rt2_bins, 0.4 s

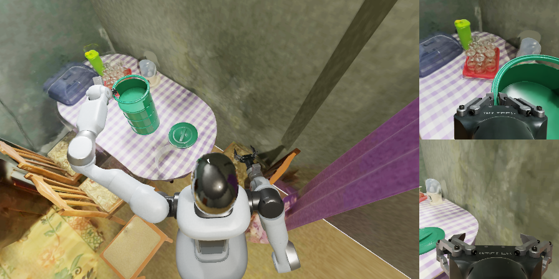R 415 -216 226, 95 16 -27, 16 -99 -3, 102. L 742 566 405, 69 14 -71, 20 -98 0, 10. Camera -190 29 1470, 47 -3 -88, -5 -100 1

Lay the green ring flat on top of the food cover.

0 128 128 128 128 128 128 0 128 128 125 128 128 128 255
